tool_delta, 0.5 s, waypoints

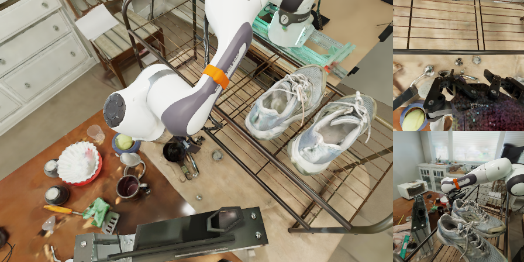R -26 659 312, 41 88 24, 64 -9 -77, 89. Camera 790, -1 89 46, 100 1 0

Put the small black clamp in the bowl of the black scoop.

R495468581473516560501
